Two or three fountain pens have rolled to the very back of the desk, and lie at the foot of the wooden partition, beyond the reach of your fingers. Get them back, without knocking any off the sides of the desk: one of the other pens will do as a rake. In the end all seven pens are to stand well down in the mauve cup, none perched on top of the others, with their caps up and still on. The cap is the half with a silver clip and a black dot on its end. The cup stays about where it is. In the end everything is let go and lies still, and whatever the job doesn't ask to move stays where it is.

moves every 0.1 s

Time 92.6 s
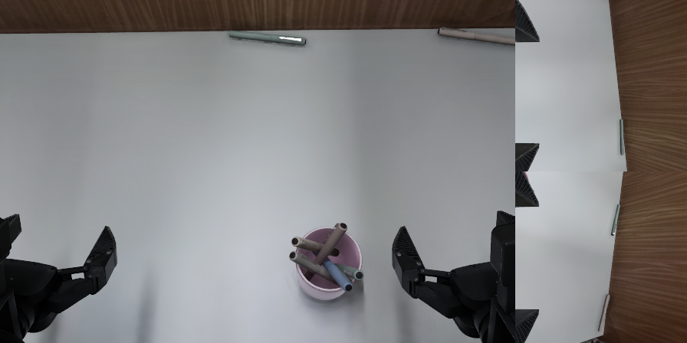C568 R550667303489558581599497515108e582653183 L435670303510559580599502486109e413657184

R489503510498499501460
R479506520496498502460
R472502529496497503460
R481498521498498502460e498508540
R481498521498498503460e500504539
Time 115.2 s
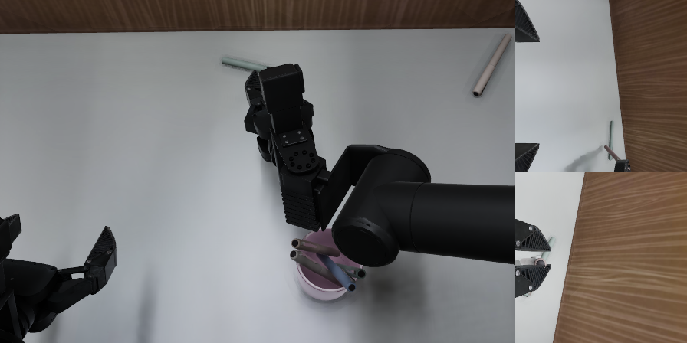C568 R495686362478544587597500525017e574617273 L435670303510559580599502486108e413657184

R498476492
R499490499
hold
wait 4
R505503513500499500490
R510505526499498500490
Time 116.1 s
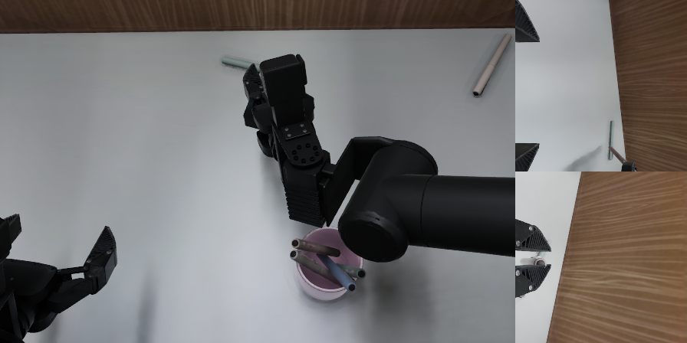C568 R496683364476545586596500527017e576613273 L435670303510559580599502486108e413657184

R514505533
R512502533500499499490
R509505525
R508506520
R502510510
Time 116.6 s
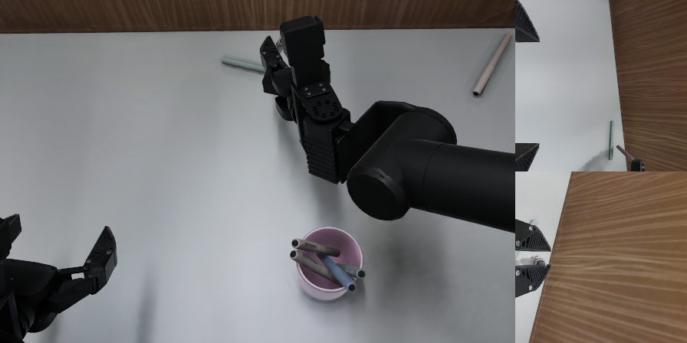C568 R501686377475545586596499528017e573614274 L435670303510559580599502486108e413657184

R501513503
R499511498e498512496
R498508496e499510496
R496506490
R495502485
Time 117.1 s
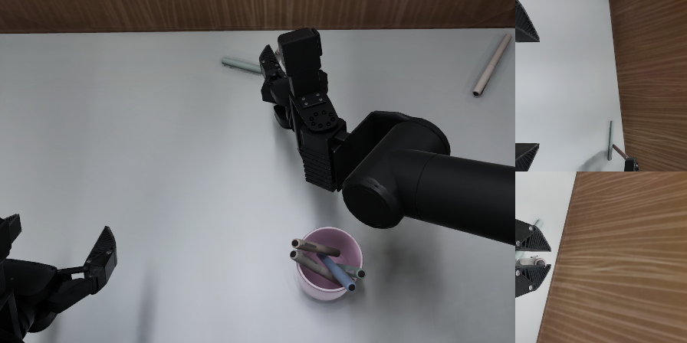C568 R500689375476545586596499528017e572617273 L435670303510559580599502486108e413657184

R490501478
R490502474
R489503472
R490503474
R493502483
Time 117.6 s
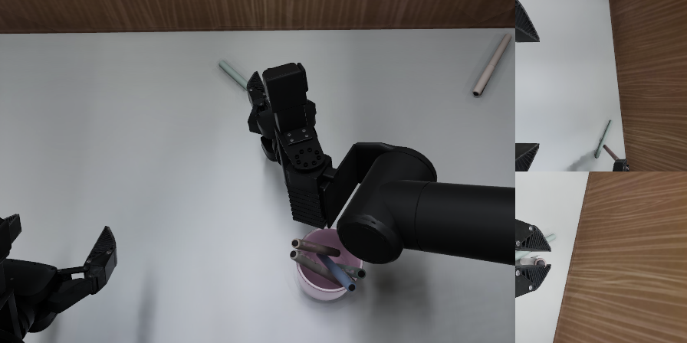C568 R495690363475545586596499528017e575618272 L435670303510559580599502486108e413657184

R495485487e510498496
R496467487e516490497
R495473494
R497488500
hold
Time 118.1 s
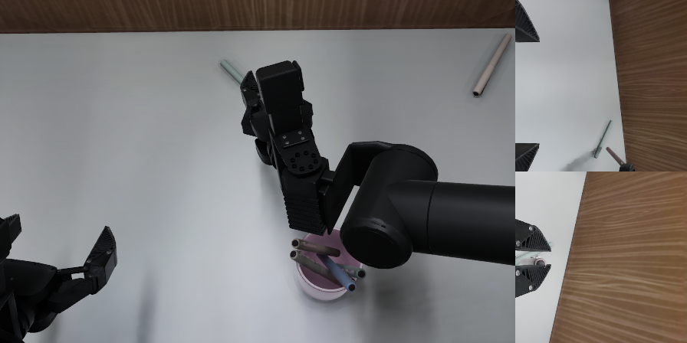C568 R494681359475545586596499528017e579616271 L435670303510559580599502486108e413657184

hold
hold
hold
hold
hold
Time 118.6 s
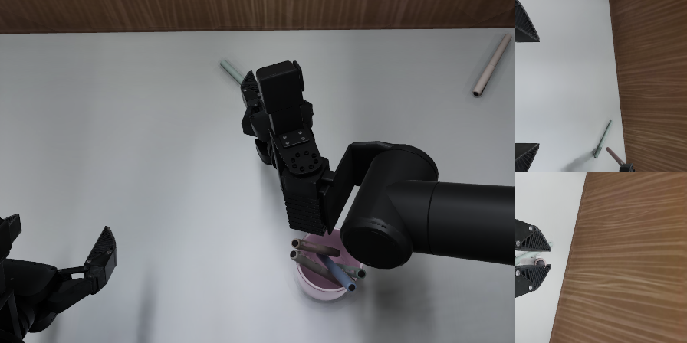C568 R494681359475545586596499528017e579616271 L435670303510559580599502486108e413657184

hold
hold
hold
hold
hold
hold
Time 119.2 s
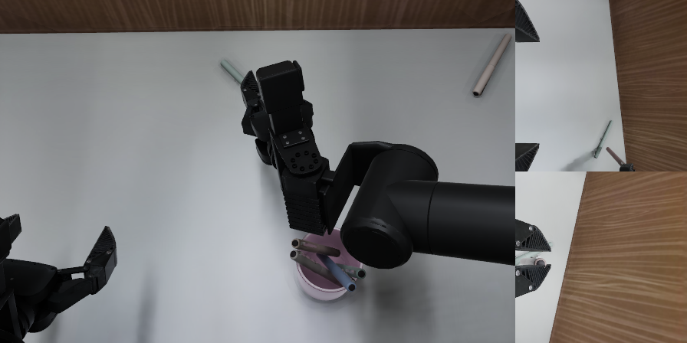C568 R494681359475545586596499528017e579615271 L435670303510559580599502486108e413657184

hold
hold
R506488482495505498490
R512476465490511495490
R509463461490510495490
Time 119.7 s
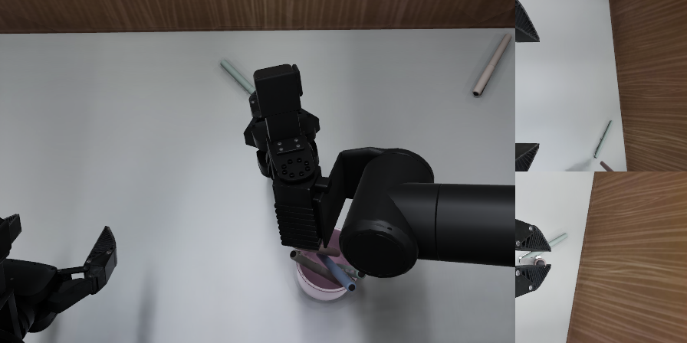C568 R499677349488555582598496517017e582611271 L435670303510559580599502486108e413657184

R509461462490509496490
R513460464490509496490e510484499
R514459466490508497490e510484499
R516460467490508500490
R519461467491507501490
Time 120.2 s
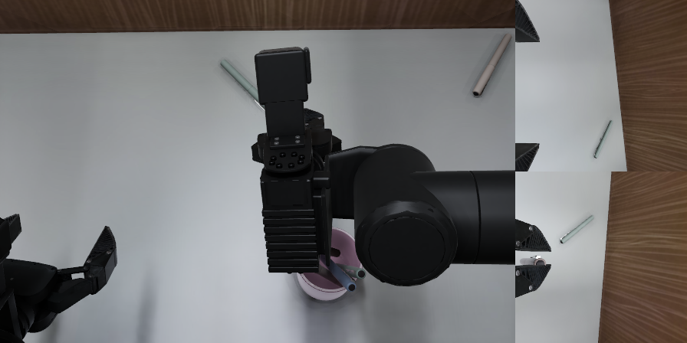C568 R508659329505572569600492502017e587601271 L435670303510559580599502486108e413657184

R517472469493506501490
R514483471494507500490
R513490472494506499490e500451503
R509491485498503499490
R506495488499503499490
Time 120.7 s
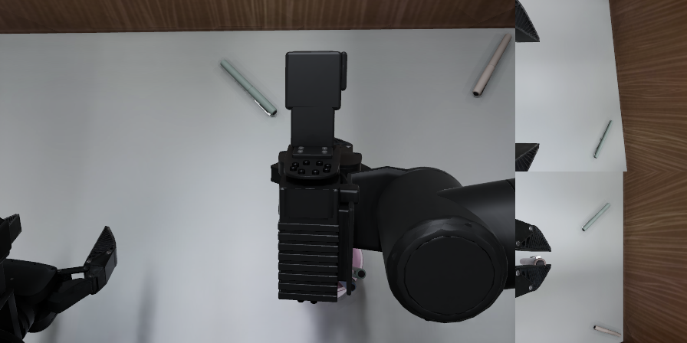C568 R515653316511579560599492492017e589586271 L435670303510559580599502486108e413657184

R507500484497504499490e493474503
R505499484498503498490e491474503
R504498489499503498490
R503500491499502499490
R502500492499502499490e493484501
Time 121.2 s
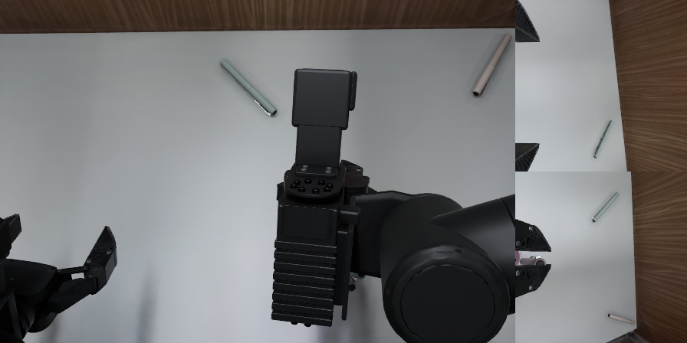C568 R517653309516581556599490486017e587578272 L435670303510559580599502486108e413657184

R502500493498502499490e492481501
R502498495
R503499495500501499490
R503500493499502499490e492484500
R501500496e490479500
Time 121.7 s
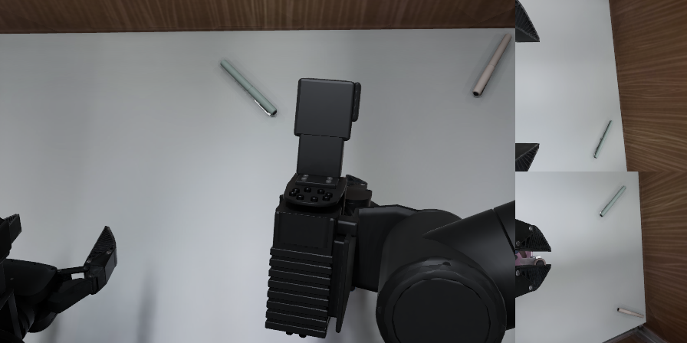C568 R518653306518583553598489483017e584572272 L435670303510559580599502486108e413657184

R501497501
hold
hold
hold
R501510499
R502520498
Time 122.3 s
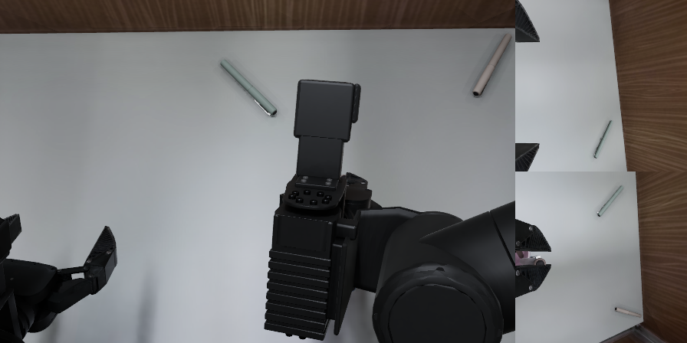C568 R518655306518582555598489483017e582570272 L435670303510559580599502486108e413657184

R504529495
R504532495e484502508
R504534495e480500509
R506531496
R506532496
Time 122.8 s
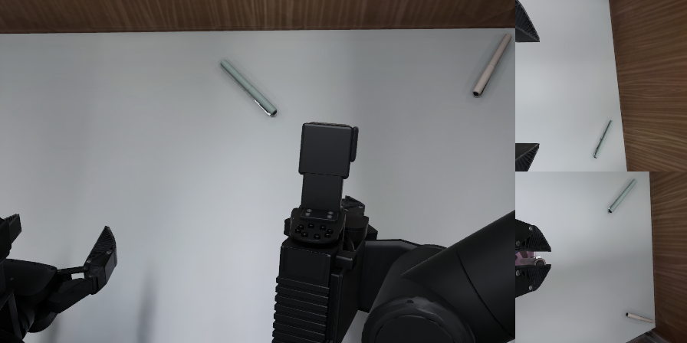C568 R520670304518582555598489483017e576573276 L435670303510559580599502486108e413657184

R505533495
R503521497e483501506
R503518497e482498506
R503515500
R503517499
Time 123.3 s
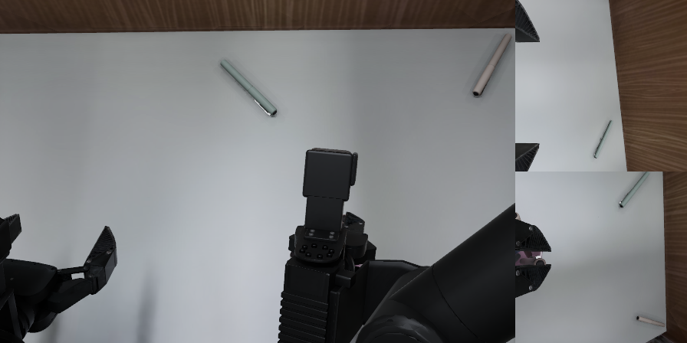C568 R521680303518582554598489483017e569577279 L435670303510559580599502486108e413657184

R502514499
R502511499
R502510499e491503503
R501509499e491502503
R501507500
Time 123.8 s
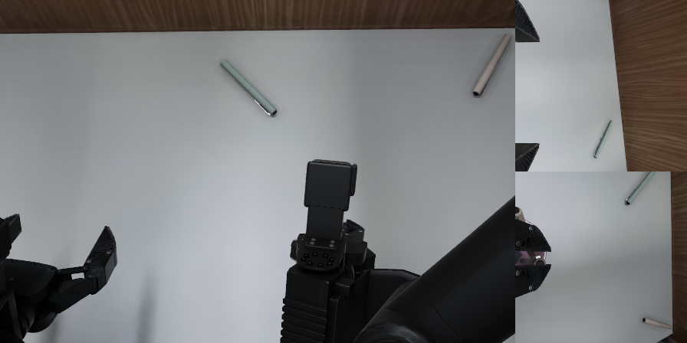C568 R521685302519582554598489483017e567580280 L435670303510559580599502486108e413657184

R501507500
R501508499
R501507500
R501504500501500500514
R500501501501500500511
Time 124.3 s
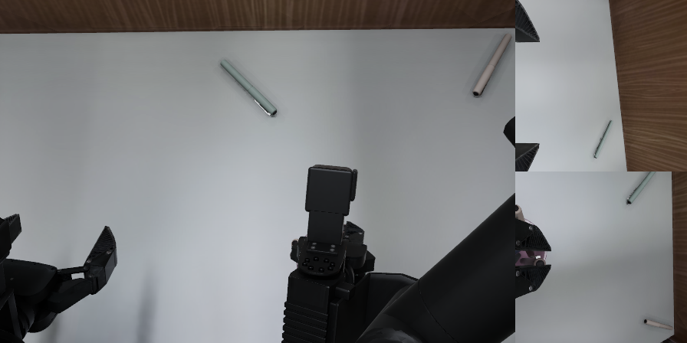C568 R522688302518582555598489483021e566582280 L435670303510559580599502486108e413657184

R501501500500500500508
hold
hold
hold
hold
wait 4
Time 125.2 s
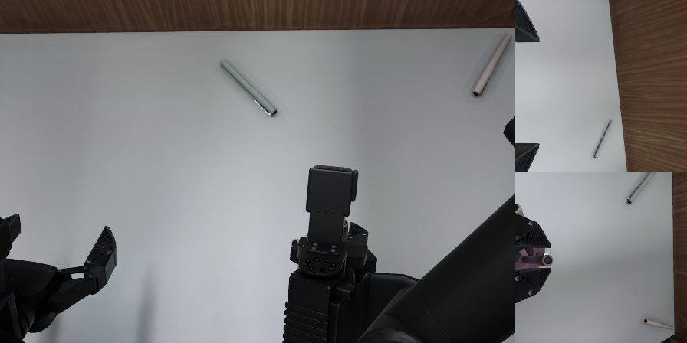C568 R522688302518582554598489483026e566581280 L435670303510559580599502486108e413657184

R498481502
R496461504
R484461516500495502507
R476473524499490503507
R482482521500492503505
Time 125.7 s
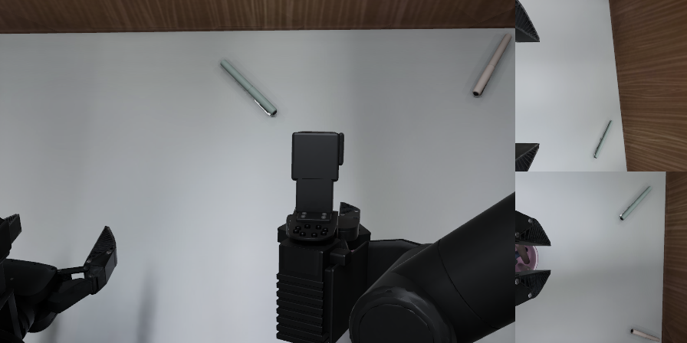C568 R516676307513584553599490492031e571571277 L435670303510559580599502486108e413657184

R485490526501491503500
R485499531499488503500
R489499531499490503500
R492501532500490503500
R493506534500488503500
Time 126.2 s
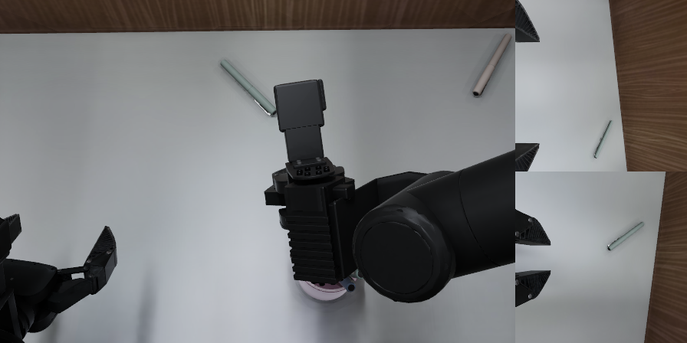C568 R509677320496586552599496515032e574568275 L435670303510559580599502486108e413657184

R496508534500489502500e506506499
R498511533501490502500e505511501
R496515532501489503500
R497517532502489502500
R499511520501494501500
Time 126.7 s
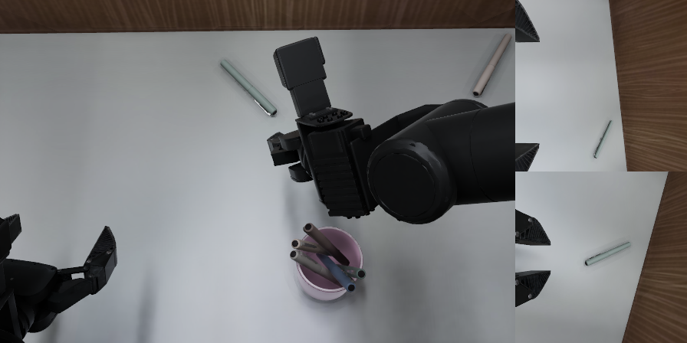C568 R506684336481584551594500534032e575572276 L435670303510559580599502486108e413657184

R499514518502494501500
R495518524503490503500
R497523528503490502500
R499516519502494501500e498518504
R497517517503493501500e498521503
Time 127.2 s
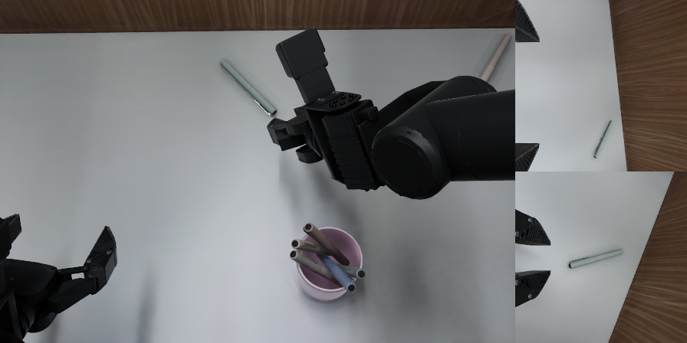C568 R504692347470581551587502548032e572579278 L435670303510559580599502486108e413657184

R492520523505491503500
R493523525505491503500
R496519516503494502500
R497515513503496501500
R495513512504495501500
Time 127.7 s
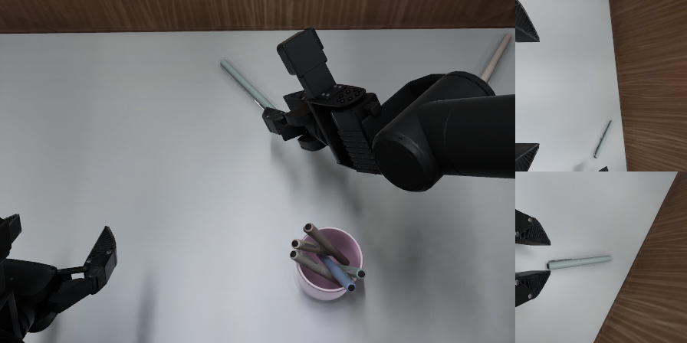C568 R501700357460575552580501560032e568590280 L435670303510559580599502486108e413657184

R496513511503495501500e497521500
R497512508502496501500e499519499
R496508508502498502500
R496506507502498501500
R495504505
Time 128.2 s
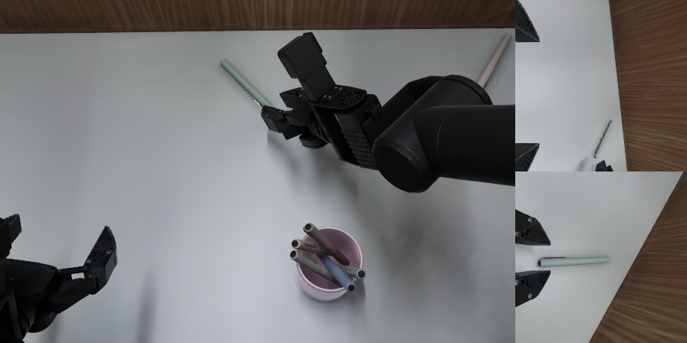C568 R499705360456573552577500564032e567597280 L435670303510559580599502486108e413657184

R496504505502498501500
R496504505502498501500
R498505504501498501500
R497503503e501510498
R499502502e503507498
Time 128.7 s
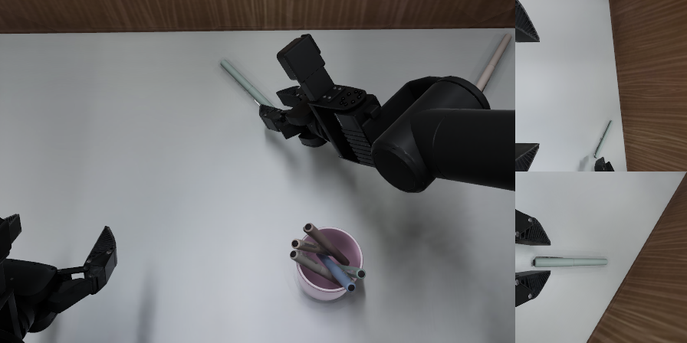C568 R498708362453571552574500567032e566601280 L435670303510559580599502486108e413657184

R498499501
R499498502
R499498502
R499498501
hold
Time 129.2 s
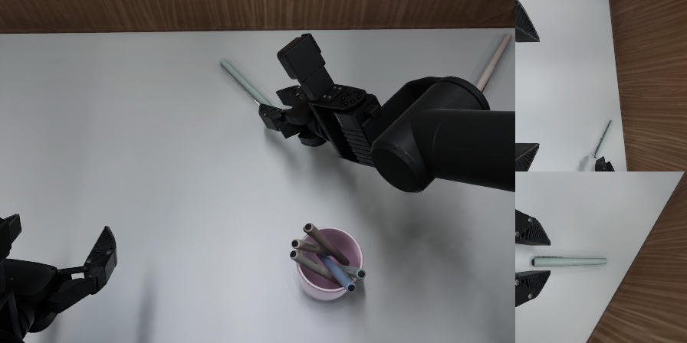C568 R498707362453571552575500567032e566602279 L435670303510559580599502486108e413657184

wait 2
R494512507
R490525512
R490524507
R495515502
R498507504
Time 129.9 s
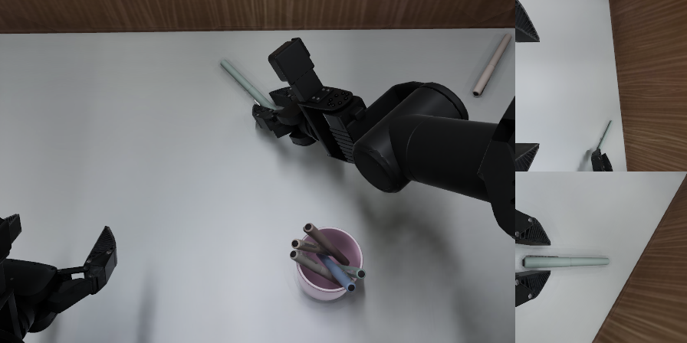C568 R495715366453571553574500567032e559610279 L435670303510559580599502486108e413657184

R497506503e498513496
R497507502e498514496
R499505501500501501469
R500502501500501500469
R499501500500500500479
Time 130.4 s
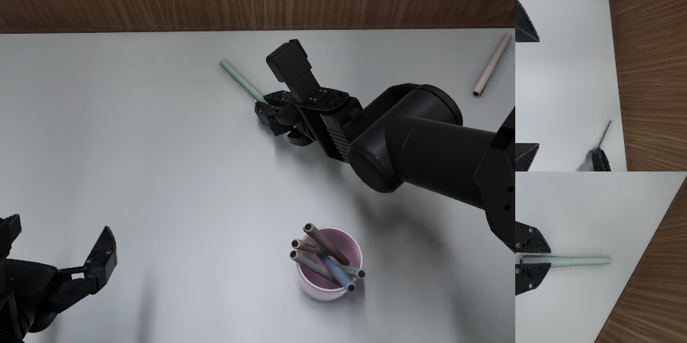C568 R495717367453571553575500566013e559613278 L435670303510559580599502486108e413657184

R499500500500500500488
R499500500500500500488
R499500500500500500488
R499490497
R500480494
R500473495
R500472495
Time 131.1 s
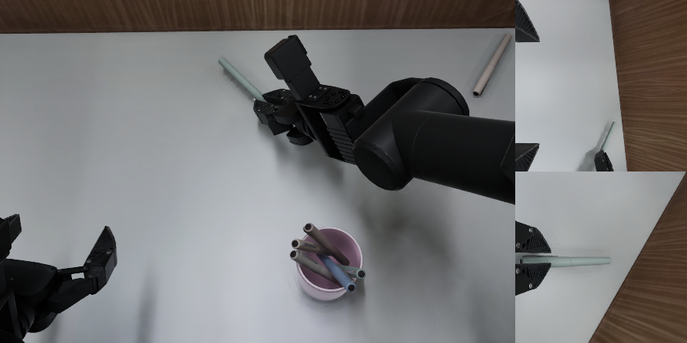C568 R494710364453571553575500566013e563607279 L435670303510559580599502486108e413657184

R499482497
R500492500e507499499
Re504504498
hold
hold
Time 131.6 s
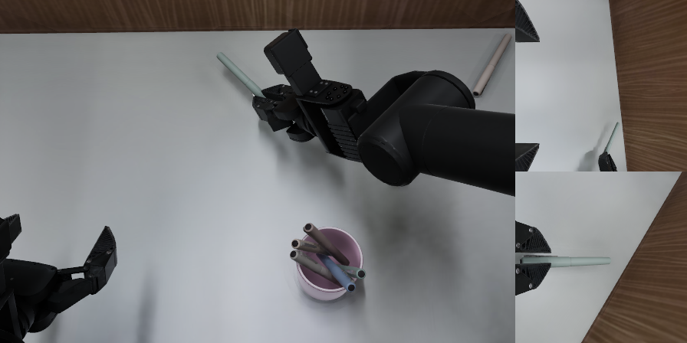C568 R494707364453571553575500567013e567603279 L435670303510559580599502486108e413657184

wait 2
R510490486498495494490
R519479472495490489490
R522467472496489487490
R522464471497489487490
R522463468496488487490
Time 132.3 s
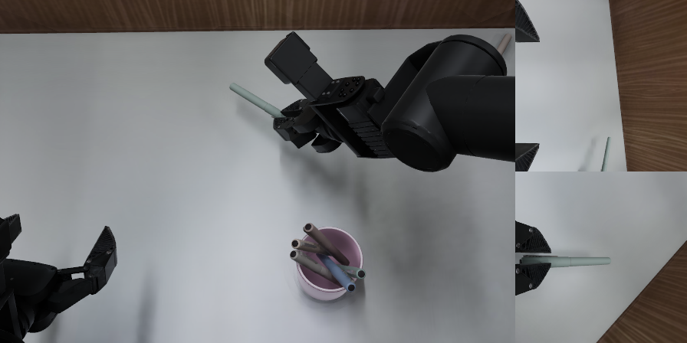C568 R504697348461584538561492579013e574586278 L435670303510559580599502486108e413657184

R523462468496488487490e518459489
R521460469497488487490e516461487
R518460467496489488490
R518460468496488487490
R520462470497488487490
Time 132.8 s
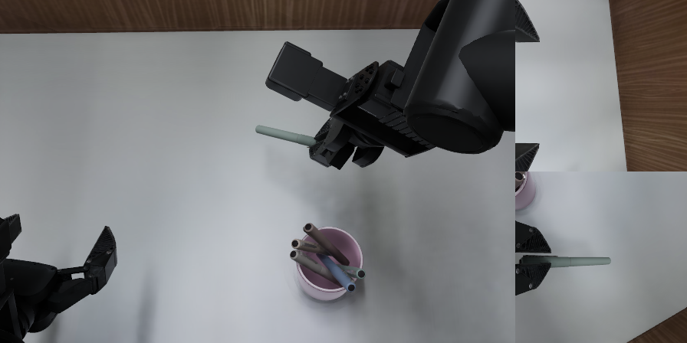C568 R515679330476594523540487591013e579566272 L435670303510559580599502486108e413657184

R519464472497488487490
R518466472496488487490
R517470475497488486490e496475489
R516473476497488486490e494479491
R511476477496488488490
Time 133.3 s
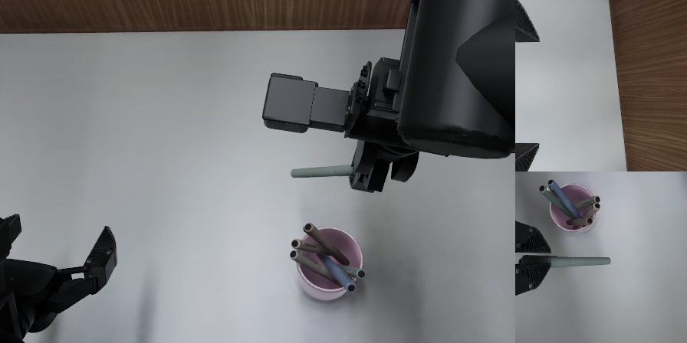C568 R526665315497599512517489598013e577551266 L435670303510559580599502486108e413657184

R511478480496488487490
R511482482496489486490
R510486485496490488490
R507491491498493492490
R507493493498494492490
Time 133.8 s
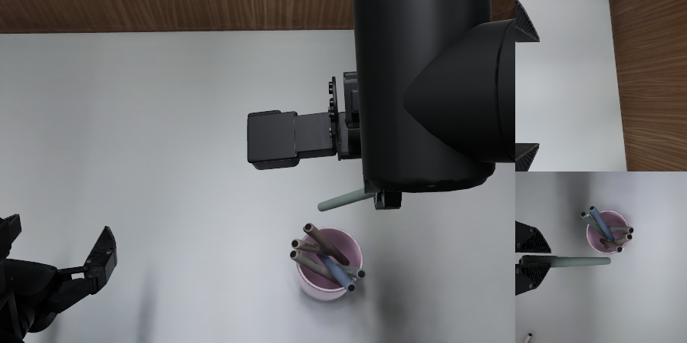C568 R531658306515599506498494600013e569543264 L435670303510559580599502486108e413657184

R507494491497493491490
R506495492498493492490e492498501
R505497495499495495490e498501502
R501498495498496496490
R503498495498496495490
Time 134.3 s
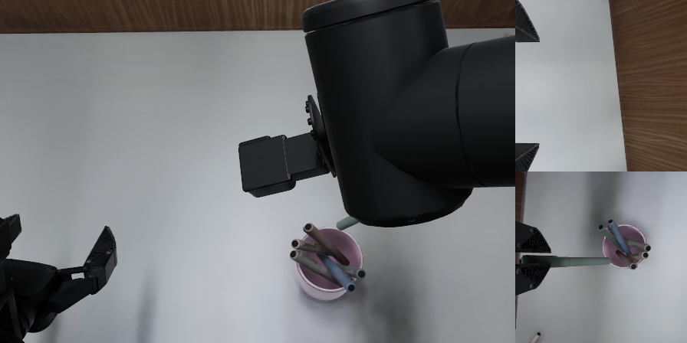C568 R533656303525597504488499599014e565541264 L435670303510559580599502486108e413657184

R504498495499495494490
R505498495498496494490
R504497495498496494490e496503503
R502498499500497497490e501504503
R498501498
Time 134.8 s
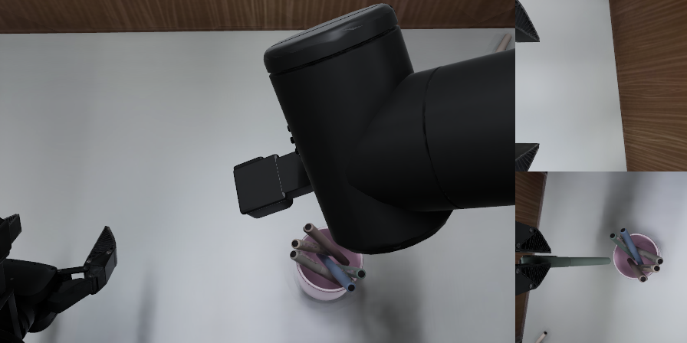C568 R535656301533594504482502598014e562541264 L435670303510559580599502486108e413657184

hold
hold
hold
R495509500
R492519500
R491525497
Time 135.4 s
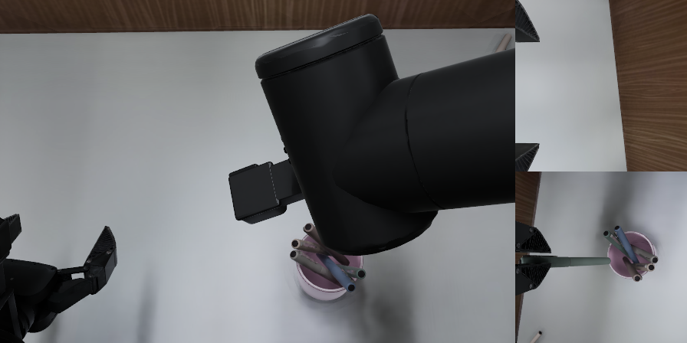C568 R533660301533594505481501598014e561545267 L435670303510559580599502486108e413657184

R489526496e495528520
R488526496e496531520
R486528495
R487527495
R488527496
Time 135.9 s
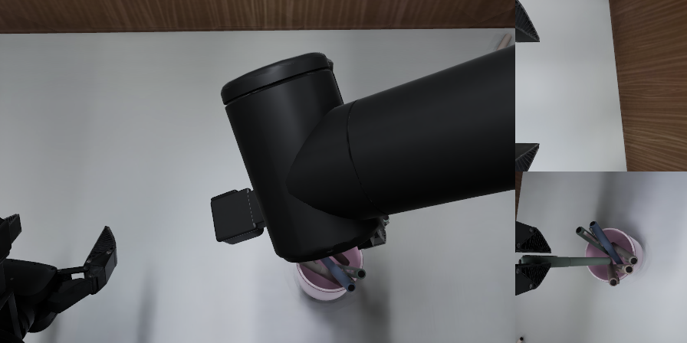C568 R528673300533594505481501598014e557557275 L435670303510559580599502486108e413657184

R488527496
R488526496
R493516497e496520508
R494513497e498519506
R492515497
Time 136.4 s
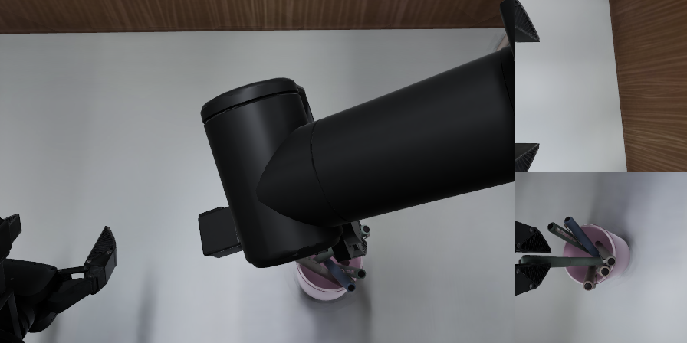C568 R523683298533594505481502598014e553567279 L435670303510559580599502486108e413657184

R492516497
R495510498
R497508499
R497508499
R497508499
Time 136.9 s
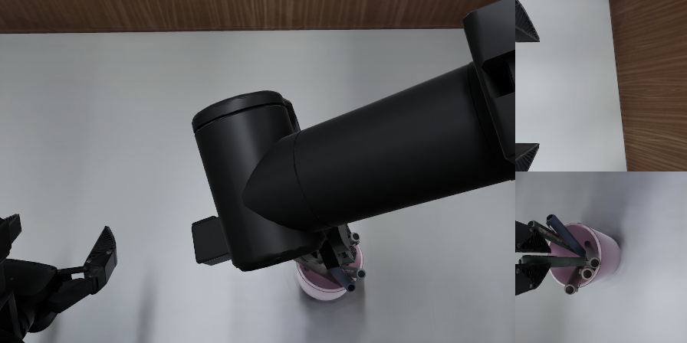C568 R521688298533594504481502598014e550571280 L435670303510559580599502486108e413657184

R498504499
R498504500
R498505500
R497507499
R498506499
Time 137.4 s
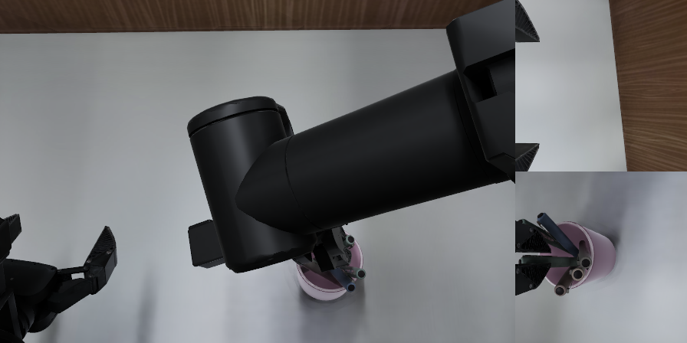C568 R520691297532594504481502598014e549573281 L435670303510559580599502486108e413657184

R499503499499500499514
R500501500499500499514
R501500501500500500511e502503501
R501500501501500500505e503503501
hold
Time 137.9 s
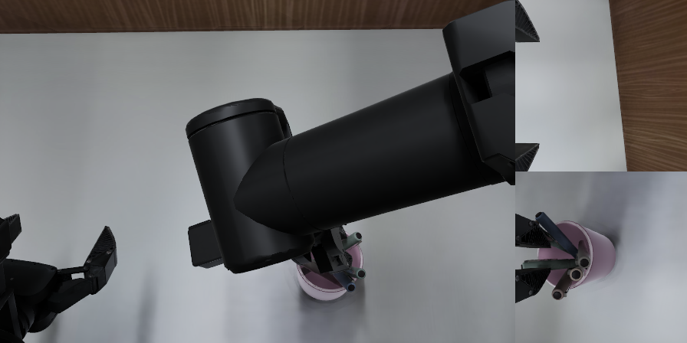C568 R520691298533594504481502598025e549574281 L435670303510559580599502486108e413657184

hold
hold
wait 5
R508483502
R515467504
R520469516500499501507
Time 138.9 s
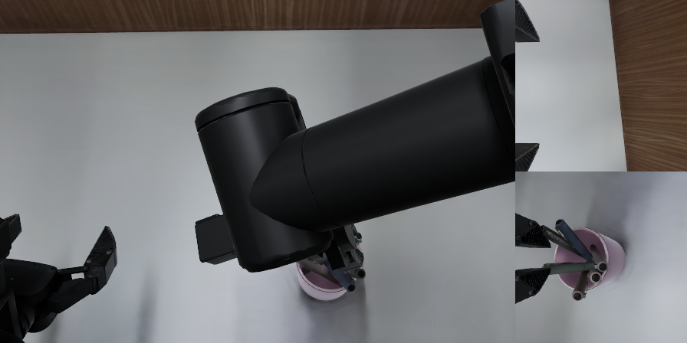C568 R523684298533594503480503598027e553569280 L435670303510559580599502486108e413657184

R523479523499498502507
R523488518500499501505
R523496520500497501500e523495494
R524502524499494501500e524499495
R528505525499495501500
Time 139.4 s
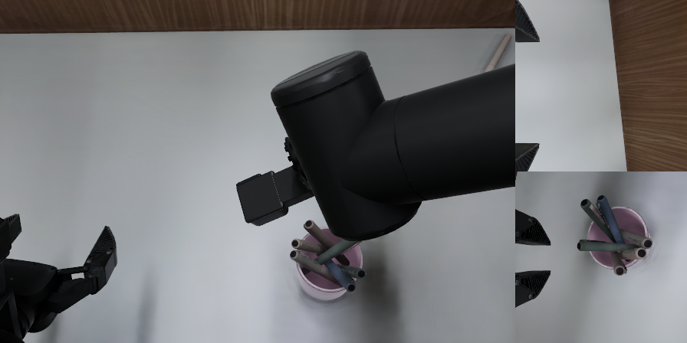C568 R533681310529596504472504596032e564563276 L435670303510559580599502486108e413657184

R527506526500494501500
R528507527501493500500
R528509526501493499500
R527510526501492498500
R526511527502492498500
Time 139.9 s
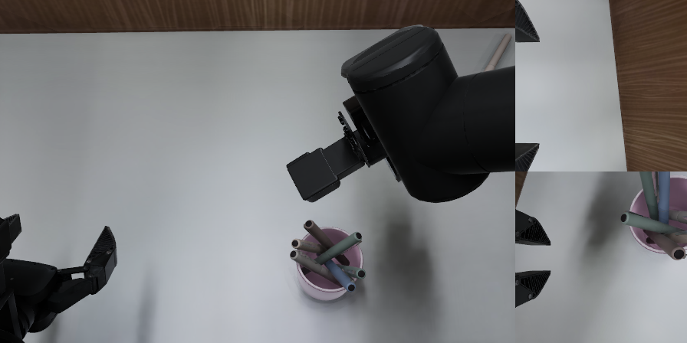C568 R545685324528595511457502590032e570563275 L435670303510559580599502486108e413657184

R526512526502492498500e511511500
R526514525502491498500e511513501
R526516523503491497500
R526515524503491497500
R525515524503491496500
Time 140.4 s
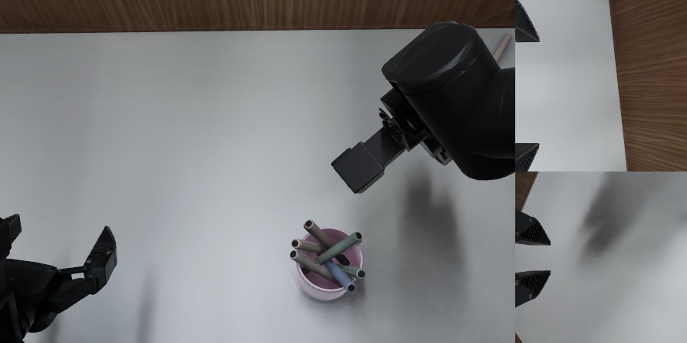C568 R556692338529593522441499581032e574569276 L435670303510559580599502486108e413657184

R526514525504491496500
R525516524504491496500
R526515524504491495500
R525515524505491494500
R524515524505492494500
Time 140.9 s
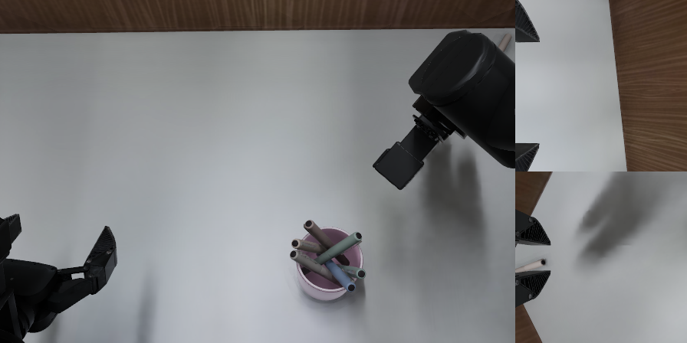C568 R567699352531588536428497569032e573576277 L435670303510559580599502486108e413657184

R524515523505492494500
R525514524505492494500
R524514522505493494500e503522501
R517509514503496496500e504517500
R513509509502497498500
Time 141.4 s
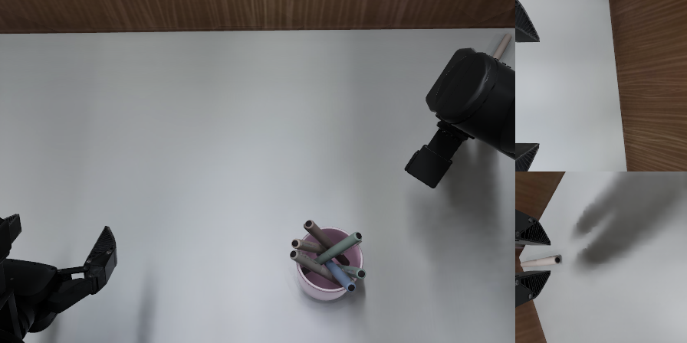C568 R577704362533582547419498559032e573585278 L435670303510559580599502486108e413657184

R511505513503496497500
R513506511503497496500
R509506509502498497500
R508504507502498498500
R507503506502498498500e504508498
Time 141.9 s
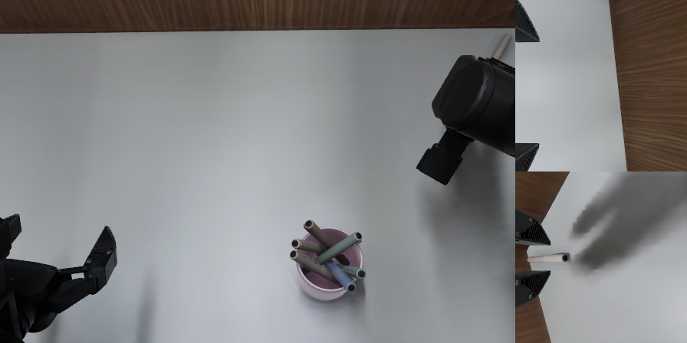C568 R580707368533578552416499555032e572589279 L435670303510559580599502486108e413657184

R507503505e505508498
R506503505501500499500
R505501506501499499500
R505502505501498499500
R504501504
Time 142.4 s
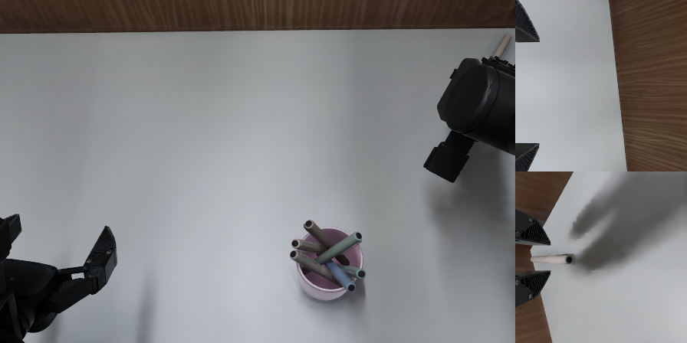C568 R583708370534577555415499553032e573592278 L435670303510559580599502486108e413657184

R503501500
hold
hold
hold
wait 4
R504513507
